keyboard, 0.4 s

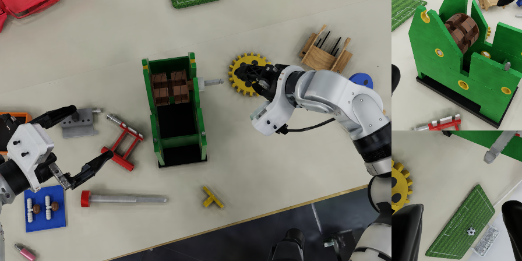R 97 698 278, -60 69 40, -67 -71 22, 49. L -167 606 153, 72 32 61, 64 0 -76, 81. Camera 835, 0 97 25, 100 0 0

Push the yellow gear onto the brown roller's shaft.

R> d9 f13 w2 i8 q6 l13
